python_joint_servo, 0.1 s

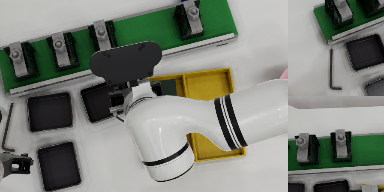R joints 84 107 -155 -80 48 72 102, 380 5 133, 44 1 -90, 3 -100 0, 50. L joints -44 -62 156 109 -57 -49 -54, 308 237 118, 23 -8 -97, -35 -94 0, 24. Camera 166 35 950, 23 -5 -97, -22 -97 0
right.servo_j([1.462, 1.867, -2.712, -1.395, 0.836, 1.259, 1.777])
right.gripper.move(0.050)
left.servo_j([-0.772, -1.080, 2.720, 1.899, -0.993, -0.850, -0.934])
left.gripper.move(0.024)

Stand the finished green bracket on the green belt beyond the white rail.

right.servo_j([1.436, 1.830, -2.718, -1.360, 0.843, 1.209, 1.724])
right.gripper.move(0.044)
